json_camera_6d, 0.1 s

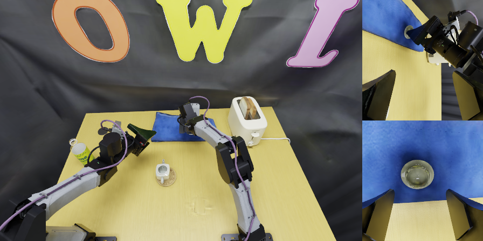R 59 51 1020, 7 -3 100, 100 3 -7, 77. L -140 77 823, 46 -49 74, 45 -59 -67, 86. Camera 885, -2 -65 -76
{"right": {"position": [0.059, 0.051, 1.020], "rotation": [0.026, -0.999, -0.035, 0.997, 0.028, -0.073], "gripper": 0.077}, "left": {"position": [-0.140, 0.077, 0.823], "rotation": [-0.765, -0.642, 0.055, 0.450, -0.592, -0.669], "gripper": 0.086}}

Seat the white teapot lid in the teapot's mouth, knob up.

{"right": {"position": [0.057, 0.052, 1.033], "rotation": [0.008, -1.000, -0.024, 0.999, 0.009, -0.044], "gripper": 0.078}, "left": {"position": [-0.140, 0.077, 0.823], "rotation": [-0.764, -0.642, 0.055, 0.449, -0.592, -0.669], "gripper": 0.087}}
